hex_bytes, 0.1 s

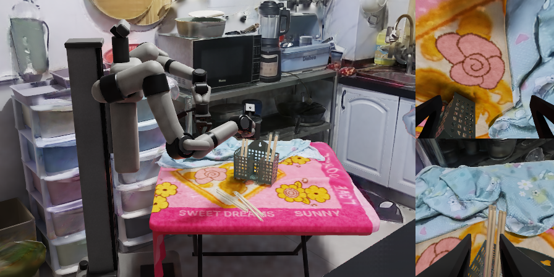R 157 671 1913, -8 44 89, 99 12 3, 29. L -26 682 1942, -1 100 1, -16 -1 99, 89. Camera 871, 0 34 94, 100 0 0

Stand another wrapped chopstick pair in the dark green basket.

7F27FA7C8800800800AA980080080080080080002C
